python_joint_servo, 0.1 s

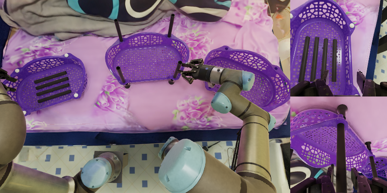R joints 54 -94 132 -120 -34 -100, 499 -152 220, 42 72 -55, -86 50 -1, 38. L joints 134 -61 69 -77 -107 -65, 389 681 239, -5 -45 -89, -92 -33 22, 57. Camera 121 1 1034, 27 3 -96, 2 -100 -3
right.servo_j([0.940, -1.640, 2.295, -2.090, -0.586, -1.738])
right.gripper.move(0.038)
left.servo_j([2.336, -1.069, 1.201, -1.343, -1.867, -1.134])
left.gripper.move(0.057)

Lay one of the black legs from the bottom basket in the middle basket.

right.servo_j([0.972, -1.603, 2.308, -2.185, -0.582, -1.679])
left.gripper.move(0.056)
